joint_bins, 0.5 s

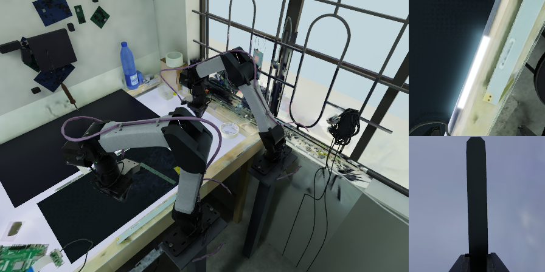R joints 2 130 95 -57 0 -11, 417 -206 23, -3 0 -100, 22 -98 -1, 9. L joints 34 81 64 -73 0 104, 189 351 157, -1 0 -100, -94 -34 1, 39. Camera -330 493 856, 52 -51 -69, -70 -72 0

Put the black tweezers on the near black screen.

128 127 132 123 128 127 4 128 128 128 128 128 128 111
